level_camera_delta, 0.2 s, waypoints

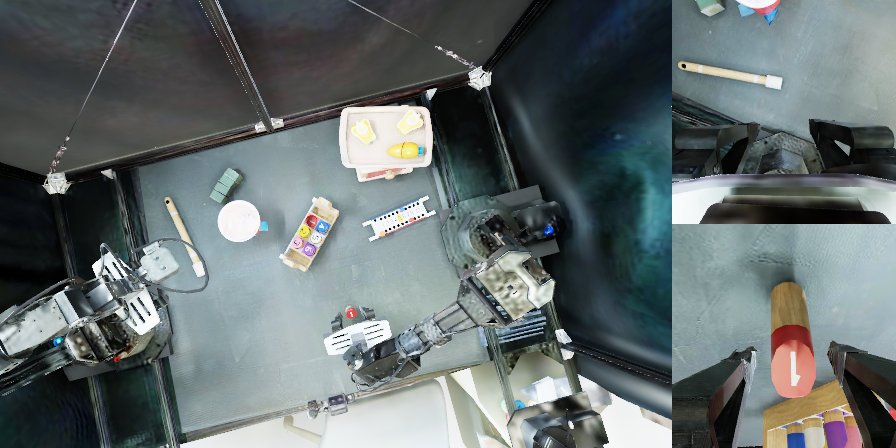R 40 945 -136, -9 94 34, -96 0 -27, 45. L -358 750 -58, 8 100 6, 61 0 -80, 45. Camera 1002, 0 100 9, 100 0 0

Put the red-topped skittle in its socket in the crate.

R501491497499499501501 L500500500500500500501
